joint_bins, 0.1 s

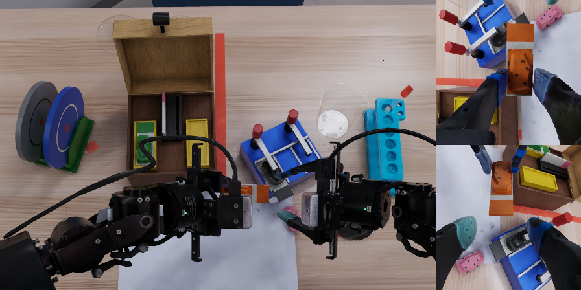R joints 17 55 -53 85 -9 28 29, 249 -88 131, 26 83 -50, 91 -3 42, 50. L joints -28 -39 68 101 -5 -23 25, 250 -16 126, 32 -64 -70, -90 2 -44, 24. Camera 29 10 901, 36 0 -93, -1 -100 0

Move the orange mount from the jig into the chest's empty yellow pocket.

107 143 136 149 161 115 106 137 136 128 121 129 119 143 134 0
